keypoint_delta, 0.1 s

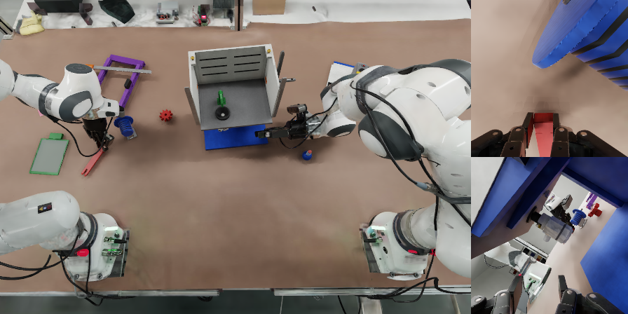R 86 831 398, -98 -6 -17, -15 84 52, 44. L -546 910 383, -20 90 -38, 88 0 -47, 24. Camera 935, -1 94 35, 100 1 0

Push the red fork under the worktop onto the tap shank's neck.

R500500500501497498499504502 L498471507494500508534500481
